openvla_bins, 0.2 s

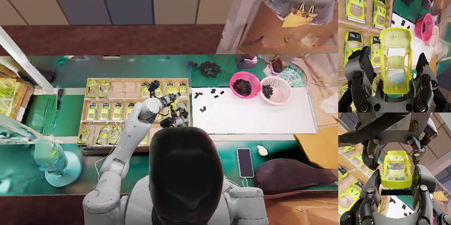R 36 -39 1139, -30 -92 25, 70 -39 -60, 55. L 25 -84 1157, 52 -29 80, 70 -39 -59, 75. Camera 1281, 1 -39 -92

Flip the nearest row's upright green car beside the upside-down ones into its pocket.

128 128 128 128 128 128 31 130 126 132 126 126 128 70
